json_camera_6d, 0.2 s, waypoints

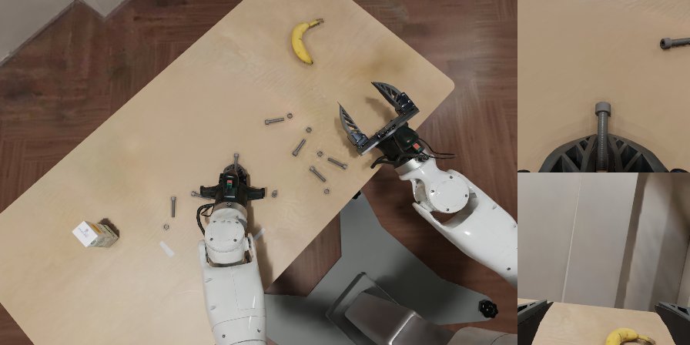R 214 -153 762, -62 -78 8, 78 -62 -3, 79. L -59 -8 907, 4 -63 78, 100 4 -2, 6. Camera 892, -1 -23 -97
{"right": {"position": [0.214, -0.153, 0.762], "rotation": [-0.076, -0.044, -0.996, 0.783, -0.622, -0.032], "gripper": 0.079}, "left": {"position": [-0.059, -0.008, 0.907], "rotation": [0.019, -0.777, -0.630, 0.999, 0.040, -0.019], "gripper": 0.006}}

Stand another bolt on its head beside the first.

{"right": {"position": [0.214, -0.153, 0.762], "rotation": [-0.076, -0.044, -0.996, 0.783, -0.622, -0.032], "gripper": 0.079}, "left": {"position": [-0.058, -0.008, 0.902], "rotation": [0.049, -0.778, -0.626, 0.998, 0.061, 0.002], "gripper": 0.000}}
